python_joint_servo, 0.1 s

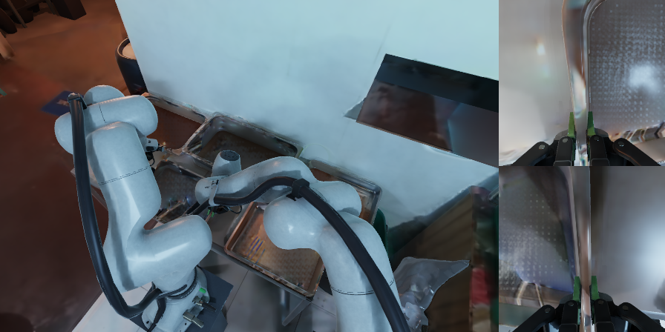R joints 45 57 18 -90 6 145 50, 301 358 42, -26 18 -95, 0 -98 -18, 13. L joints 53 46 1 -106 9 135 51, 303 718 36, -26 -16 -95, -1 -99 16, 14. Camera -90 -27 1066, 53 28 -80, 46 -89 0
right.servo_j([0.777, 0.994, 0.306, -1.571, 0.108, 2.530, 0.872])
right.gripper.move(0.013)
left.servo_j([0.932, 0.798, 0.015, -1.844, 0.152, 2.355, 0.892])
left.gripper.move(0.014)

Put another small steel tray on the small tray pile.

right.servo_j([0.774, 0.977, 0.307, -1.579, 0.111, 2.520, 0.877])
right.gripper.move(0.000)
left.servo_j([0.931, 0.772, 0.012, -1.852, 0.153, 2.329, 0.888])
left.gripper.move(0.000)
